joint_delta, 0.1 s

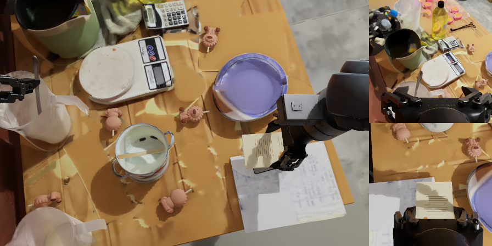R joints -102 -61 51 117 76 -10 -28, 367 -106 57, -1 33 -95, 100 7 2, 72. L joints 50 80 -4 -118 -136 24 34, 418 332 324, 54 -15 -83, -26 -96 1, 103. Camera 141 -4 855, 34 9 -94, 2 -100 -9

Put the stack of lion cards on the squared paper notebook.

R528546466593430512519494
